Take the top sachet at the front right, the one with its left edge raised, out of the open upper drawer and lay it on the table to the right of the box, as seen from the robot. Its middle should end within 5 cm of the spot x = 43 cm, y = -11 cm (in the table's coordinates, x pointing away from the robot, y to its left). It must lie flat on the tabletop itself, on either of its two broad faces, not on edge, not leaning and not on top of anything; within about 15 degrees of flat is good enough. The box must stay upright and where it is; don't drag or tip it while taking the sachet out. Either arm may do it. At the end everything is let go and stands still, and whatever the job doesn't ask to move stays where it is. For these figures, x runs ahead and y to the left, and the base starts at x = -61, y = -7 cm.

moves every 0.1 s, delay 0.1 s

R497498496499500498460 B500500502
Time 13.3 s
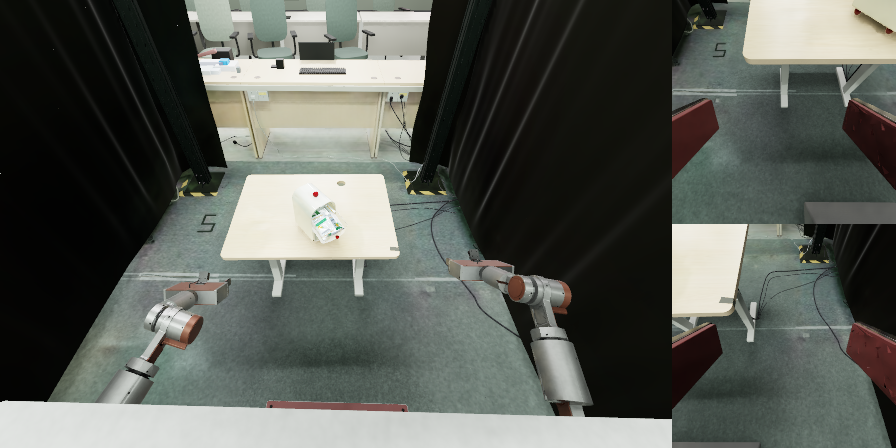C547 R610694391501568573600500499084e612653254 L399706378501569572600499499084e391655241 E500547

R492497489498501497460 L499503497
R485493479496502493460 L499503497
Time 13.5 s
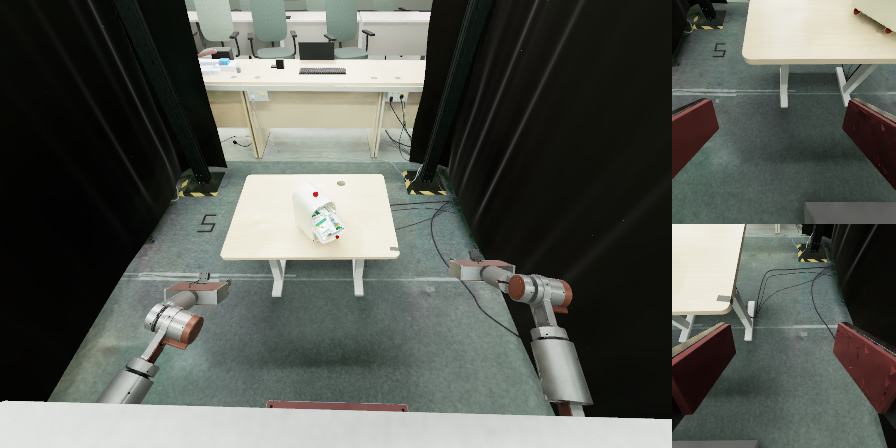C547 R610693390503569572600497498058e611653253 L399706378501569572600499499084e391655241 E500547

R479489471494502489471 L499502498
R472484462493503486485 L499502498
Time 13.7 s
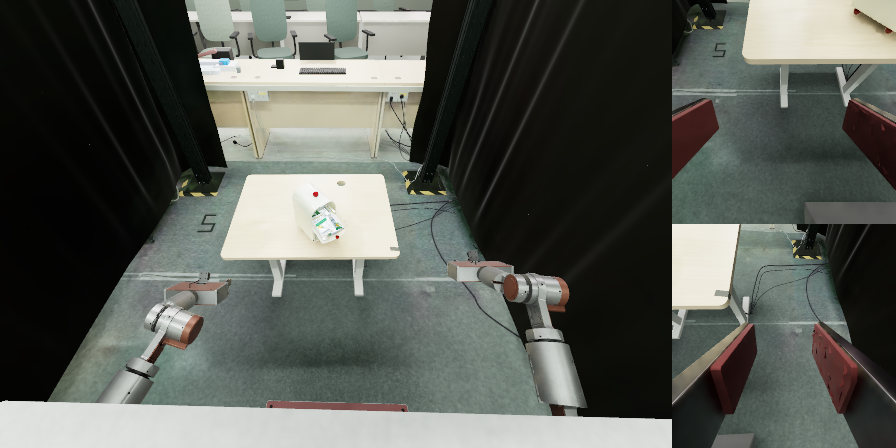C547 R608690385509571570600491496031e606654252 L399706378501569572600499499084e391655241 E500547

R469481456492503485495
R467481454491503484500
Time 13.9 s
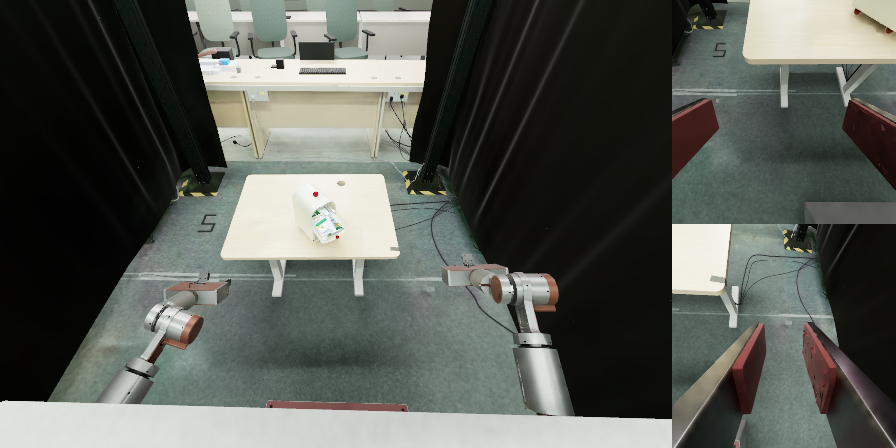C547 R602687377519574565598480494024e599654250 L399706378501569572600499499084e391655241 E500547

R468480455491504484500
R471482462493503486500
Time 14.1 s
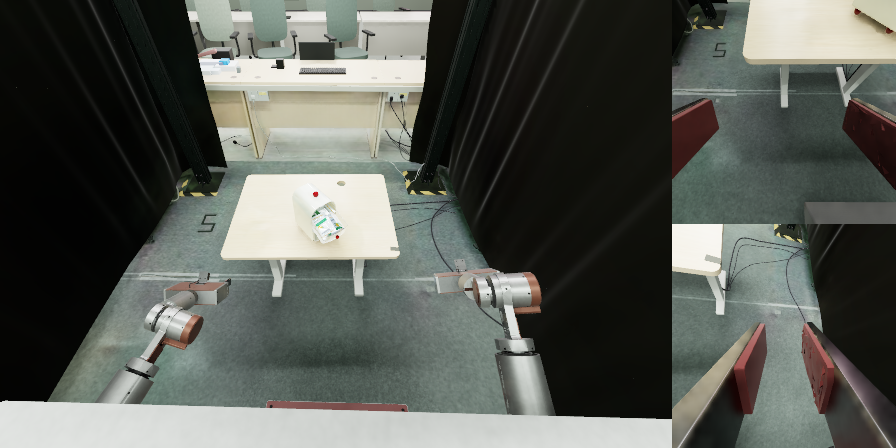C547 R596682368530575559594468493023e591654249 L399706378501569572600499499084e391655241 E500547

R475485468494502488500
R483490477496502492500
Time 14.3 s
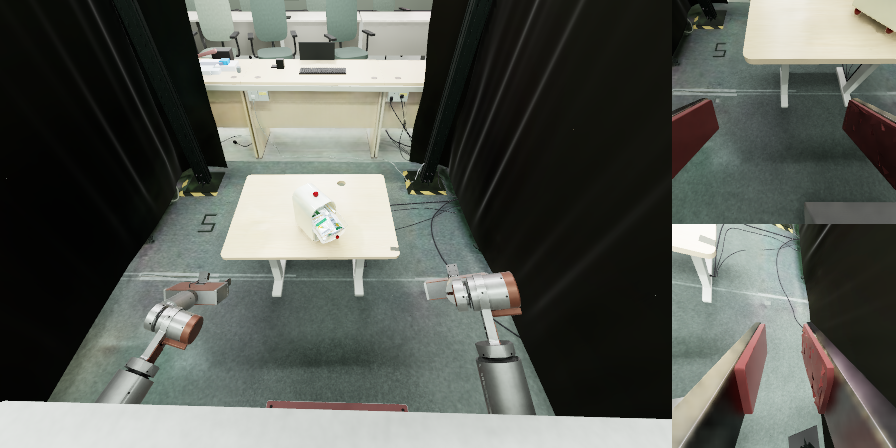C547 R591679360539575553590458493023e583654248 L399706378501569572600499499084e391655241 E500547

R487494485498501496500
R492498493e502501502
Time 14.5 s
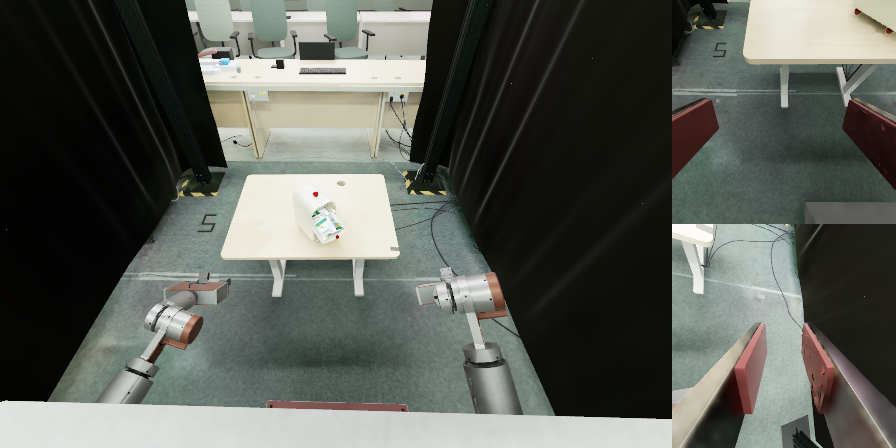C547 R588677356544574551588453493023e580653247 L399706378501569572600499499084e391655241 E500547

R496500498e506501503
hold
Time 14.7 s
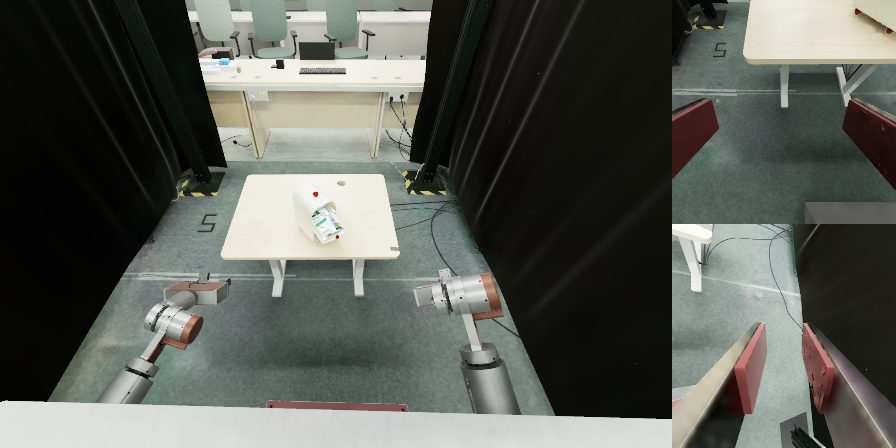C547 R587676355545574550588452492023e580653247 L399706378501569572600499499084e391655241 E500547

R497501499
R497501499
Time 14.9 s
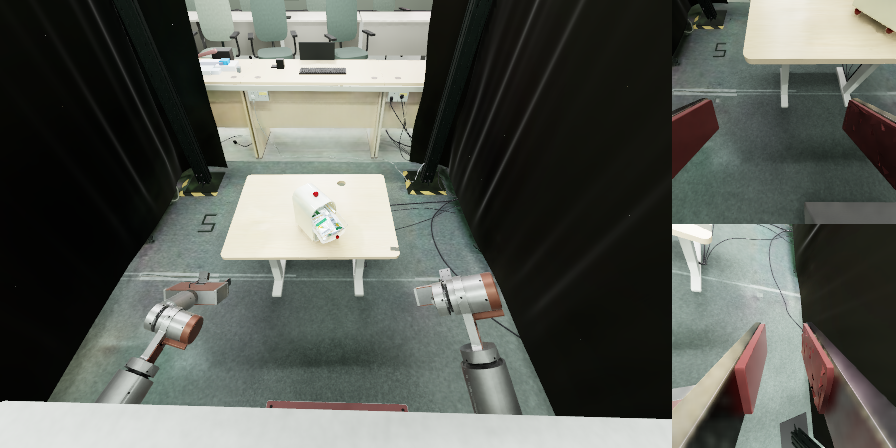C547 R587676355545574550588452493023e580653248 L399706378501569572600499499084e391655241 E500547

R498501499
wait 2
B505500505
B510500511
B515500515
B518500518
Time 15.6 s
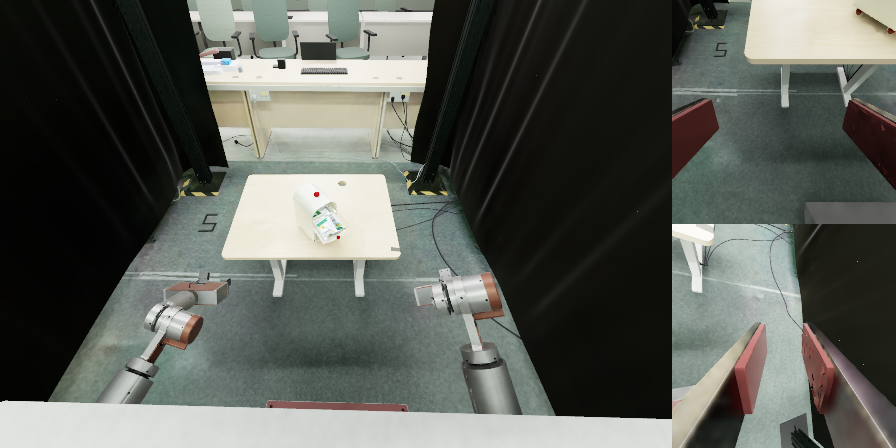C547 R587676355545574550588452492023e580653248 L399706378501569572600499499084e391655241 E500547

B519501520
B519501520
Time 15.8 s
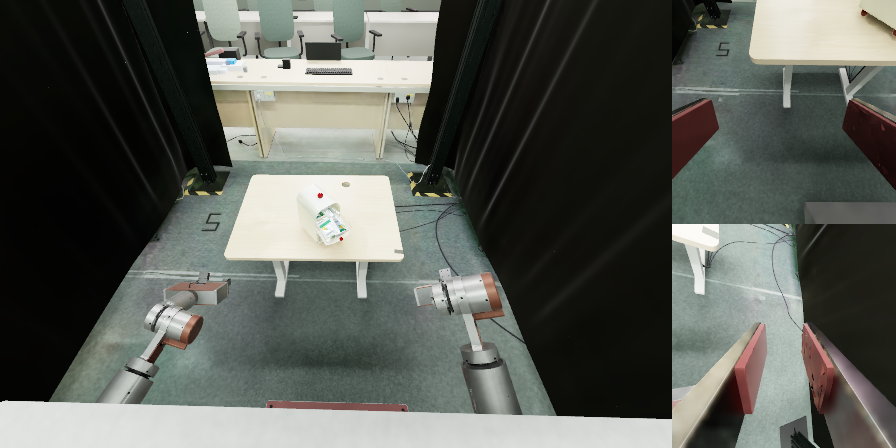C547 R587676355544574550588452493023e580653248 L399706378501569572600499499084e391655241 E500547

B519501521
B520501521
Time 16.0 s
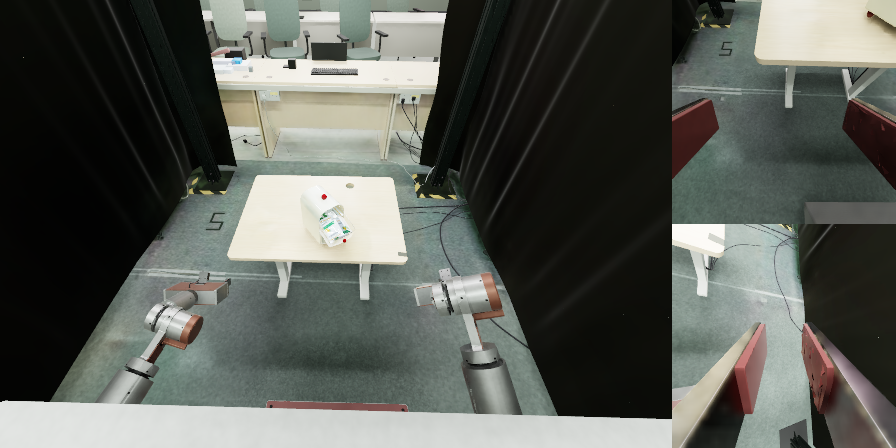C547 R587676355544574550588452493023e580653248 L399706378501569572600499499084e391655241 E500547

B520501521
B520502521
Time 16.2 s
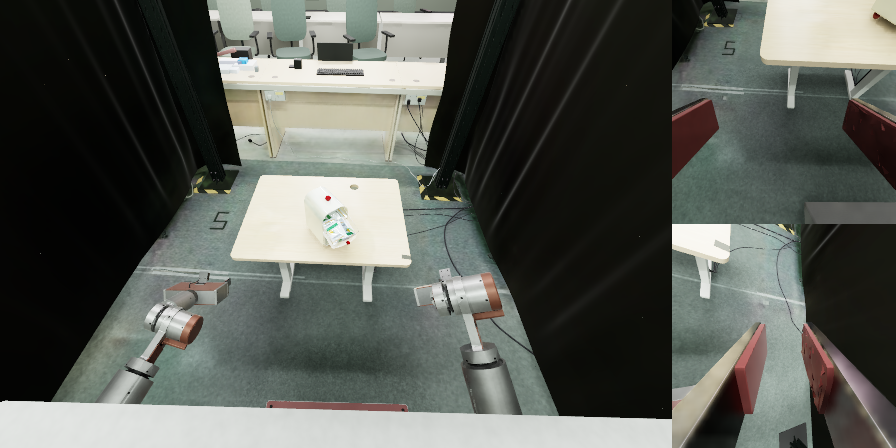C547 R587676355544574550588452493023e580653248 L399706378501569572600499499084e391655241 E500547

B520502521
B520502521
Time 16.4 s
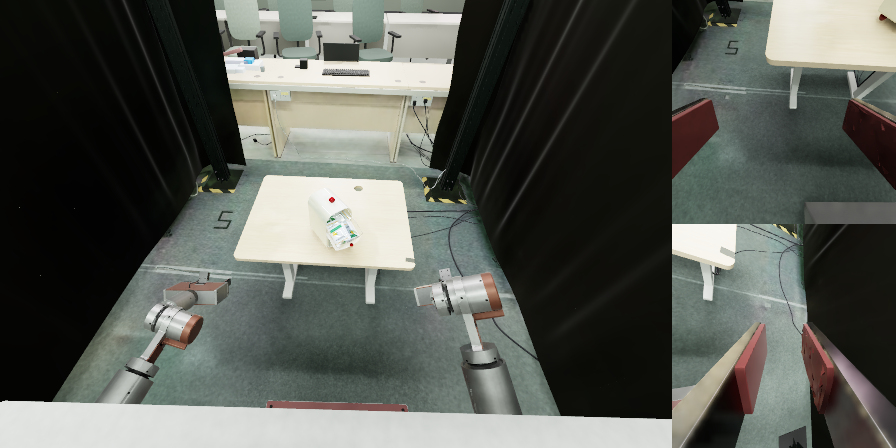C547 R587676355544574550588452493023e580653248 L399706378501569572600499499084e391655241 E500547

B520502521
B520502521
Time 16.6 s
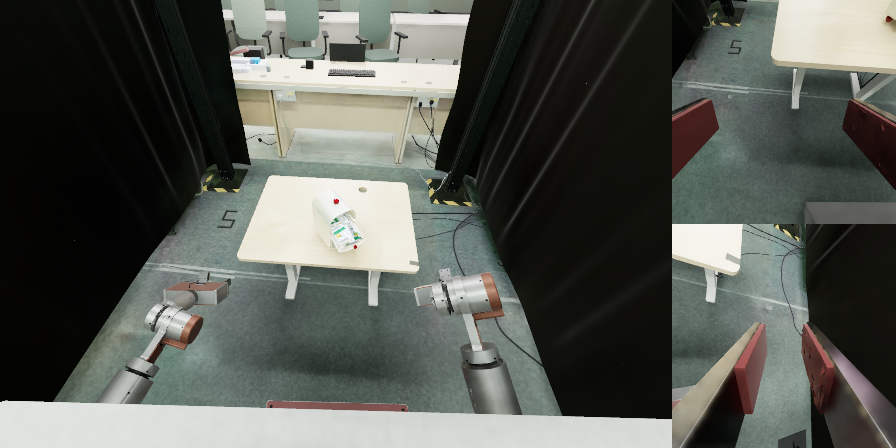C547 R587676355544574550588452493023e580653248 L399706378501569572600499499084e391655241 E500547

B520502521
B520502521
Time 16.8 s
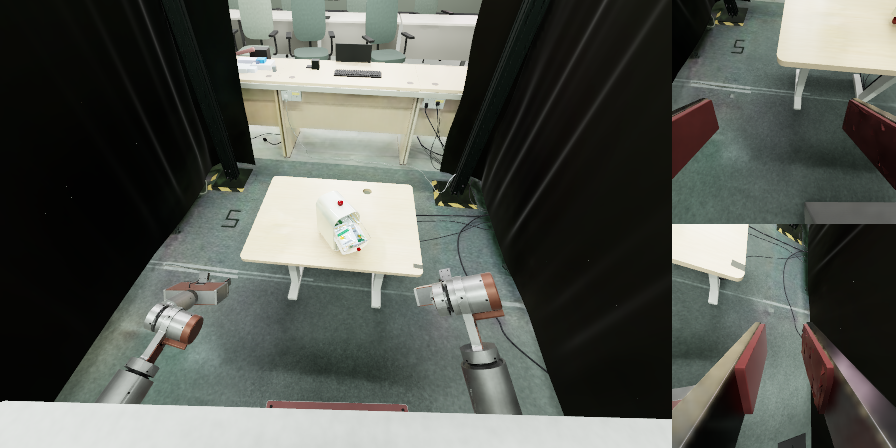C547 R587676355544574550588452493023e580653248 L399706378501569572600499499084e391655241 E500547

B520502521
B520502522
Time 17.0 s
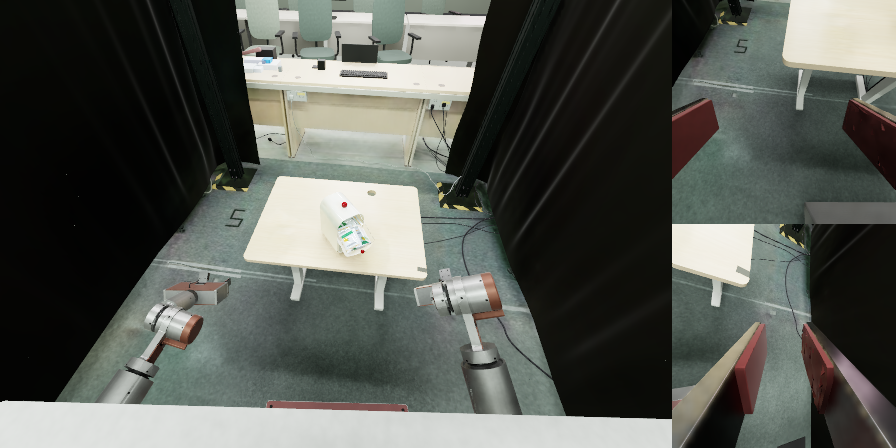C547 R587676355544574550588452493023e580653248 L399706378501569572600499499084e391655241 E500547

B520502521
B520502521
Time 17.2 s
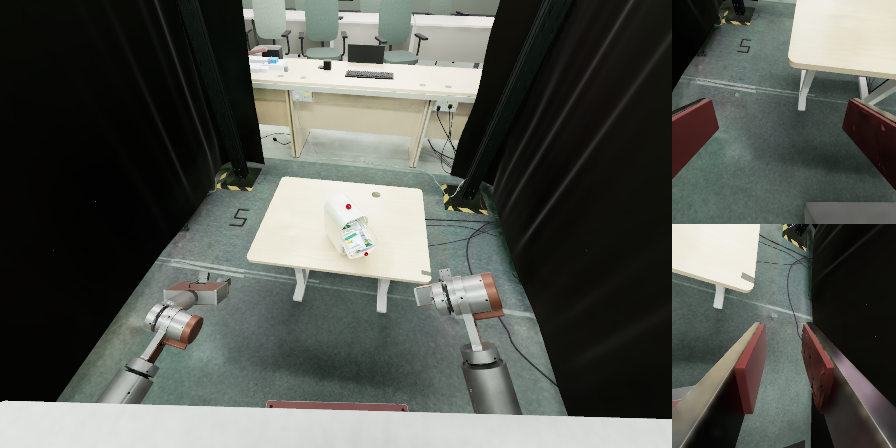C547 R587676355544574550588452493023e580653248 L399706378501569572600499499084e391655241 E500547

B520502521
B520502521
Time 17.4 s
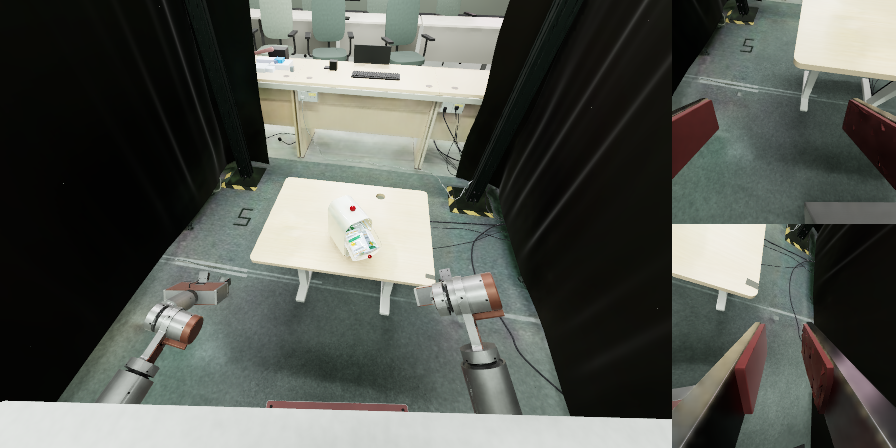C547 R587676355544574551588452493023e580653248 L399706378501569572600499499084e391655241 E500547

B520502521
B520502521
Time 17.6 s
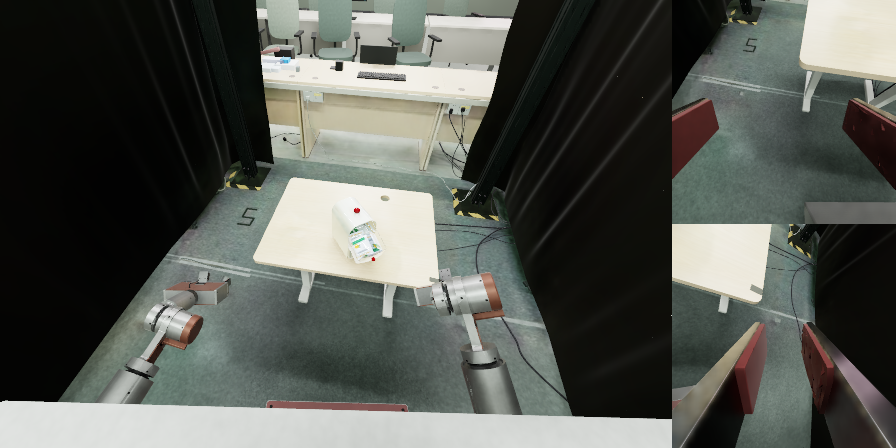C547 R587676355544574551588452493023e580653248 L399706378501569572600499499084e391655241 E500547

B520502521
B520502521
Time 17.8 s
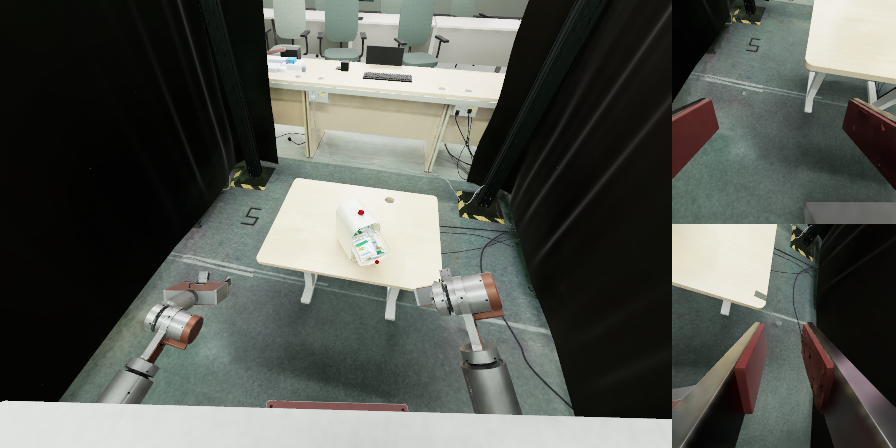C547 R587676355544574551588452493023e580653248 L399706378501569572600499499084e391655241 E500547

B520502521
B520502521
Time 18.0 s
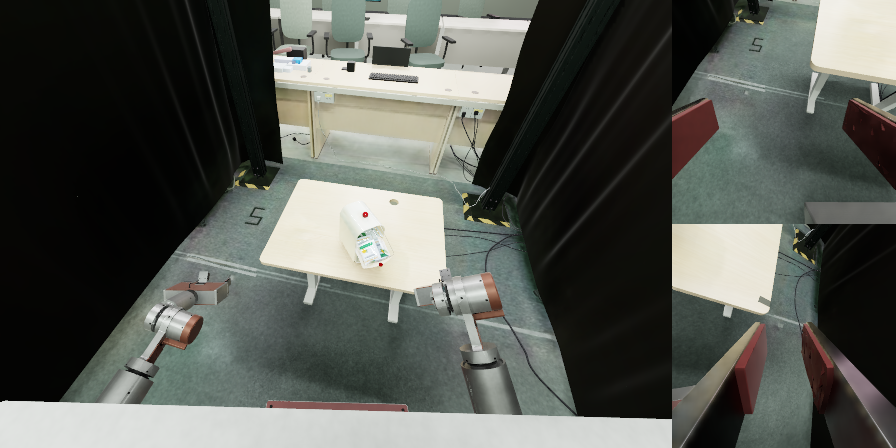C547 R587676355544574551588452493023e580653248 L399706378501569572600499499084e391655241 E500547

B520502521
B520502522
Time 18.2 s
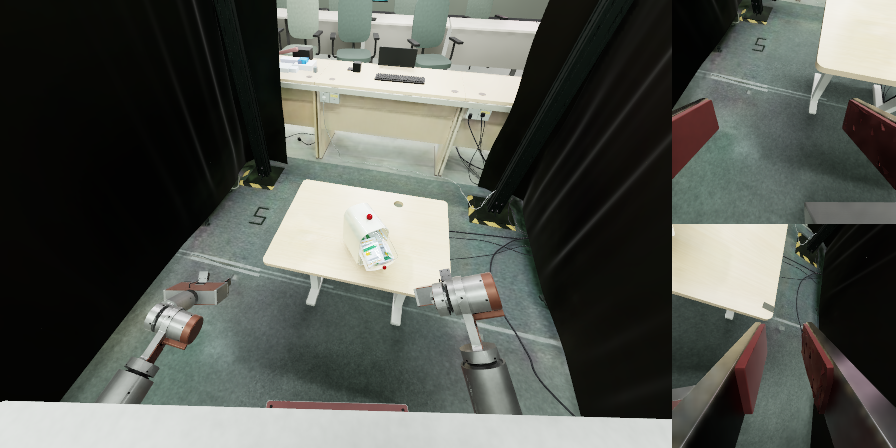C547 R587676355544574551588452493023e580653248 L399706378501569572600499499084e391655241 E500547

B520502522
B520502521
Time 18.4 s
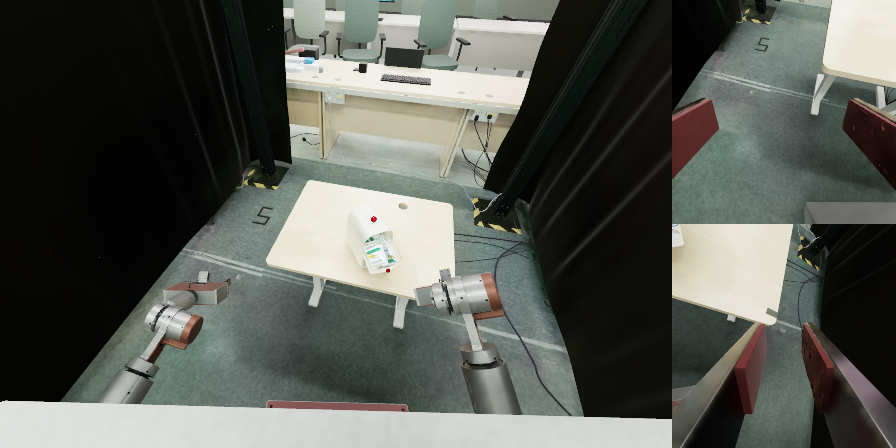C547 R587676355544574551588452493023e580653248 L399706378501569572600499499084e391655241 E500547

B520502521
B520502521
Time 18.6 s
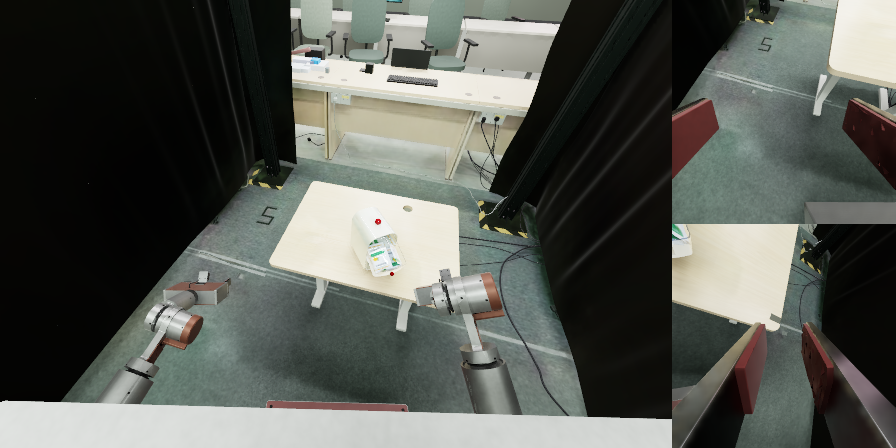C547 R587676355544574551588452493023e580653248 L399706378501569572600499499084e391655241 E500547

B520502521
B520502521
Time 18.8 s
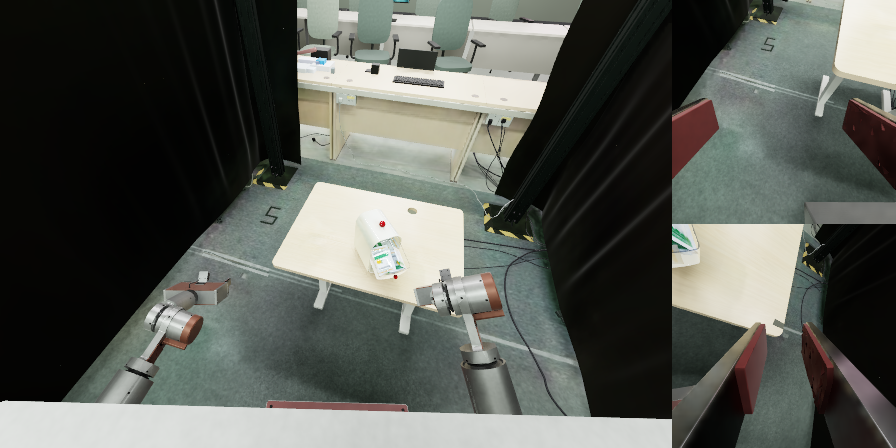C547 R587676355544574551588452493023e580653248 L399706378501569572600499499084e391655241 E500547

B521502521
B521502521
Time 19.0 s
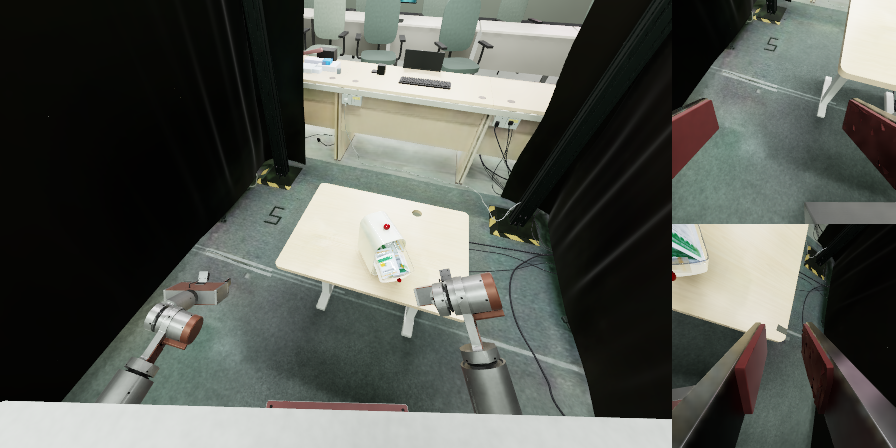C547 R587676355544574551588452493023e580653248 L399706378501569572600499499084e391655241 E500547

B521502521
B520502521
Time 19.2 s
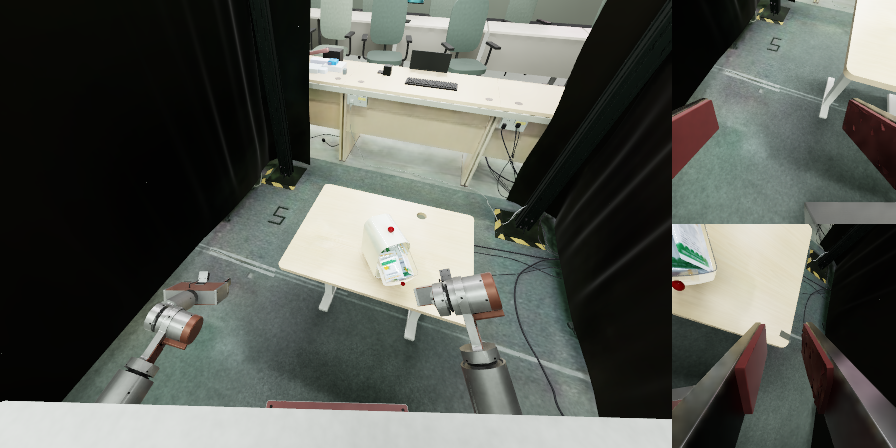C547 R587676355544574551588452493023e580653248 L399706378501569572600499499084e391655241 E500547

B520502521
B520502521
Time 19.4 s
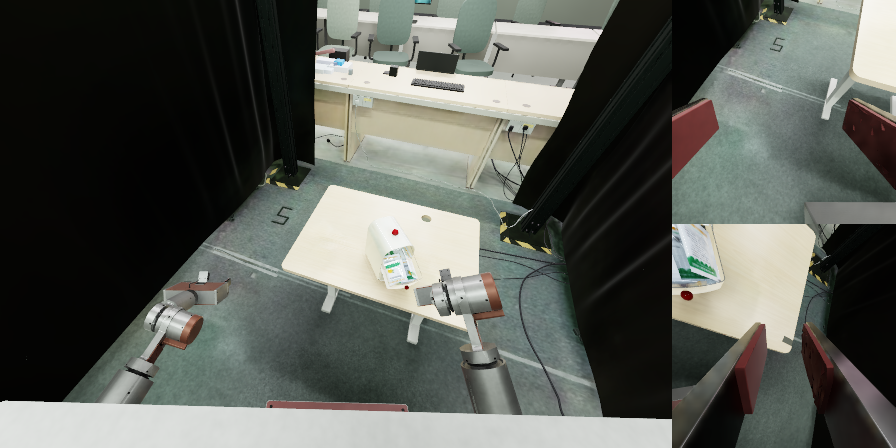C547 R587676355544574551588452493023e580653248 L399706378501569572600499499084e391655241 E500547

B520502521
B520502521
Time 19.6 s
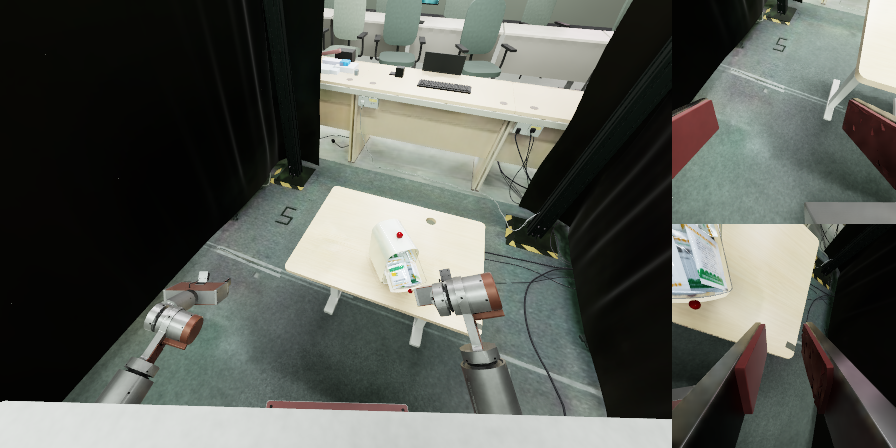C547 R587676355544574551588452493023e580653248 L399706378501569572600499499084e391655241 E500547

B520502521
B520502521
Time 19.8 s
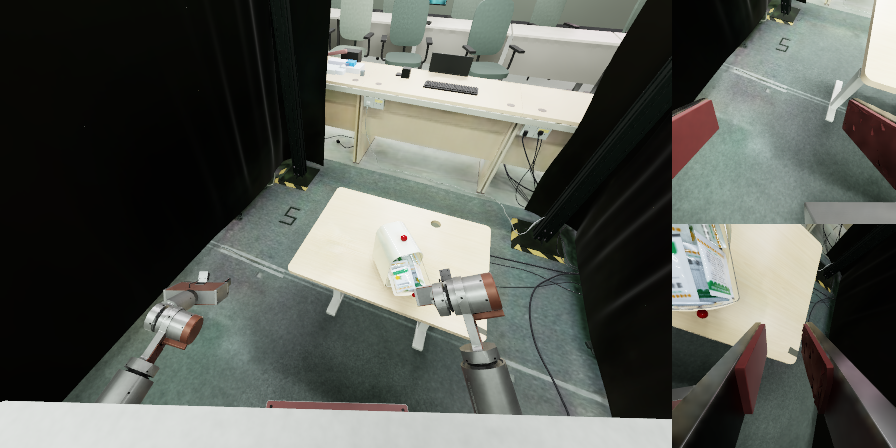C547 R587676355544574551588452493023e580653248 L399706378501569572600499499084e391655241 E500547

B521501521
B521501521
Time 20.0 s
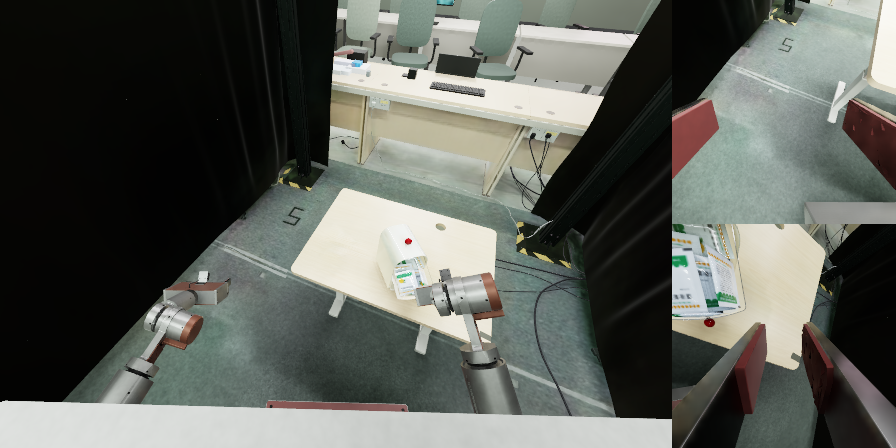C547 R587676355544574551588452493023e581653248 L399706378501569572600499499084e391655241 E500547

B516501516
B511501511
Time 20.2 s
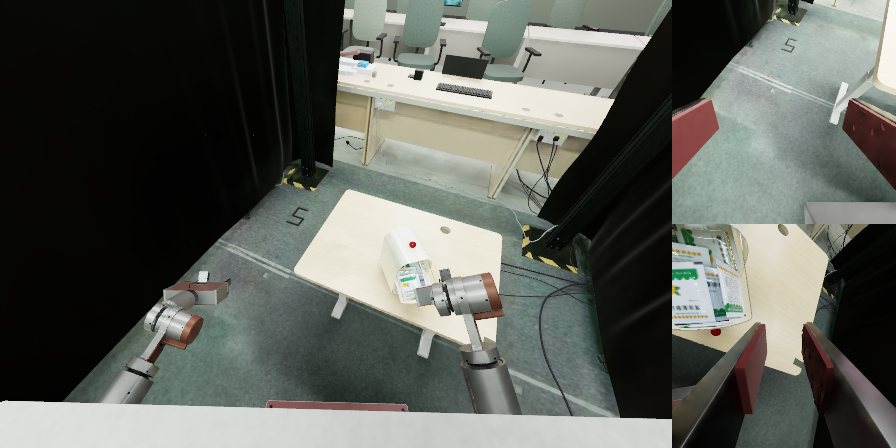C547 R587676355544574551588452493023e580653247 L399706378501569572600499499084e391655241 E500547

B506501506
hold
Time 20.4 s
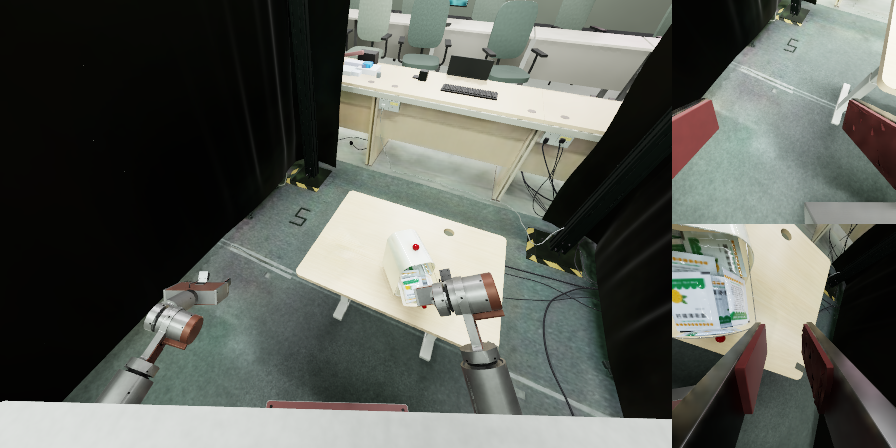C547 R587676355544574551588452493023e581653248 L399706378501569572600499499084e391655241 E500547

hold
hold
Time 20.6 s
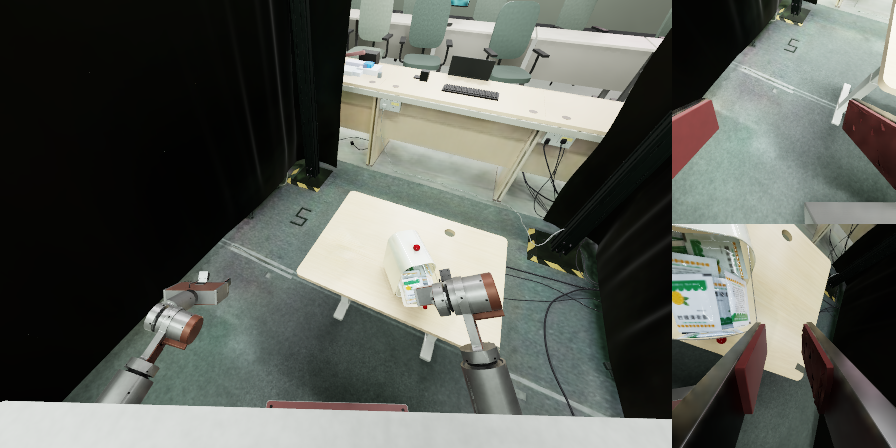C547 R587676355544574551588452493023e580653248 L399706378501569572600499499084e391655241 E500547

hold
R497505502
R495509505
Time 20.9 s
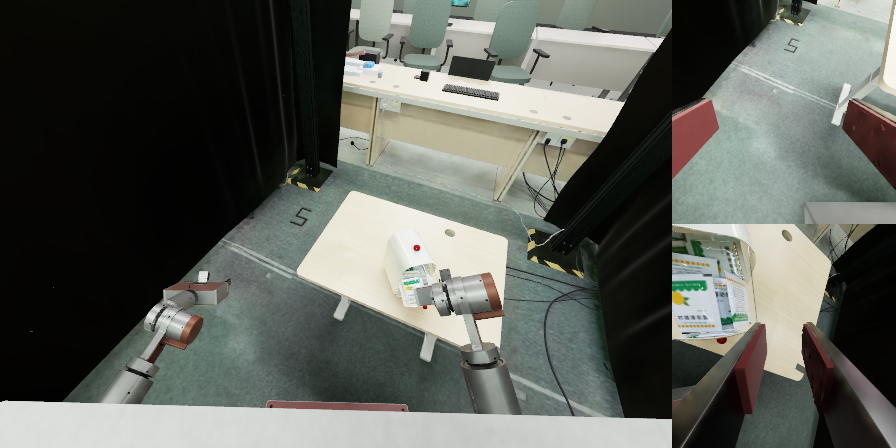C547 R586676355544574551588452492023e580653248 L399706378501569572600499499084e391655241 E500547

R491518510500498500500
R487526514e507501509
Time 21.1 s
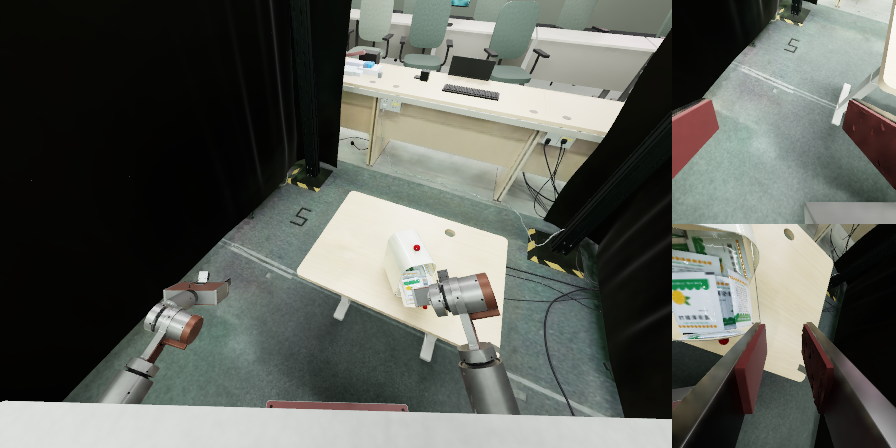C547 R585679356544574551588452493023e581653248 L399706378501569572600499499084e391655241 E500547

R485532518500498500500e507500513
R485534521500497499500
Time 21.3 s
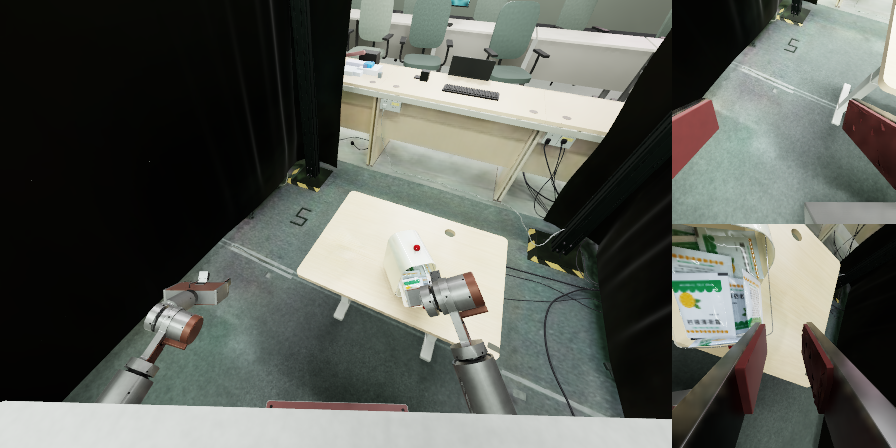C547 R582686360543574551588453494023e581653250 L399706378501569572600499499084e391655241 E500547

R489530518
R494524515500498500500
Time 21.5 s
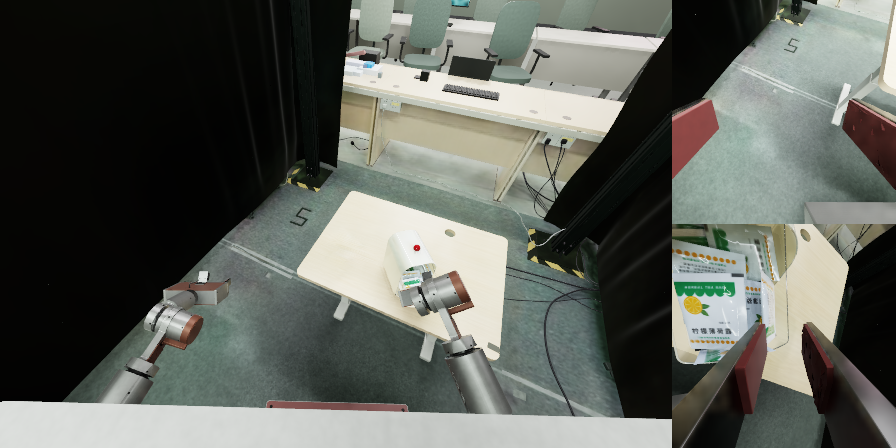C547 R580693364543574552588452496023e582653252 L399706378501569572600499499084e391655241 E500547

R499515510
R502508506
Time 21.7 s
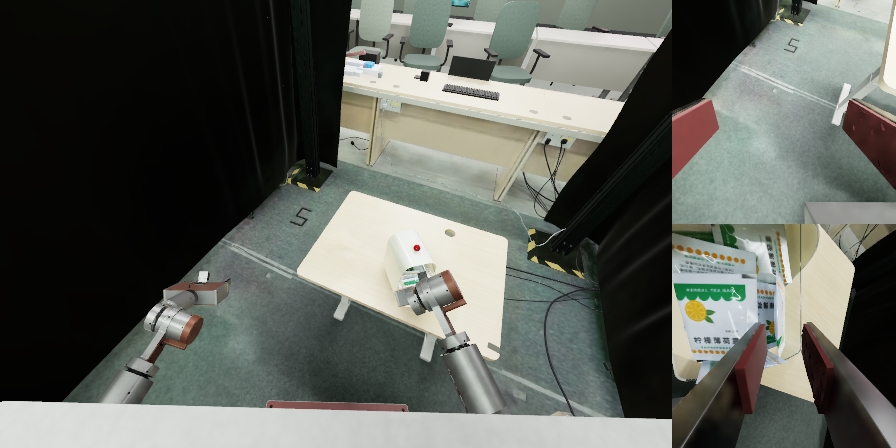C547 R579697367542574553588452497023e582653254 L399706378501569572600499499084e391655241 E500547

R502503503e507500506
Re506500505
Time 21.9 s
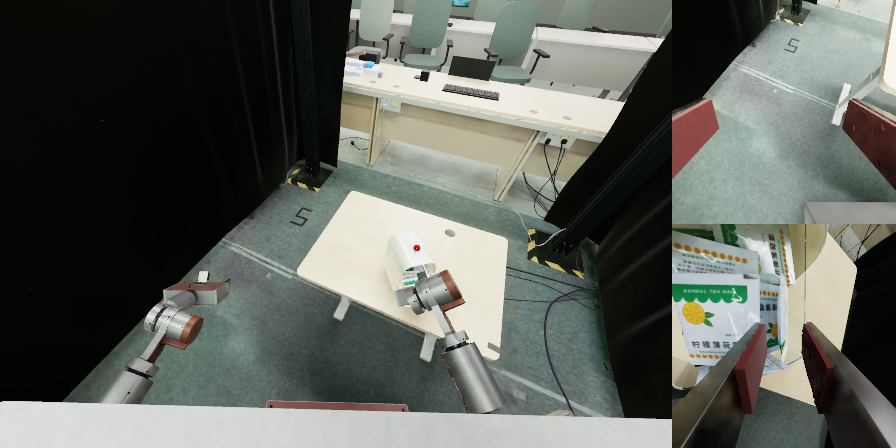C547 R579698368542574553588452497022e583653255 L399706378501569572600499499084e391655241 E500547

hold
hold
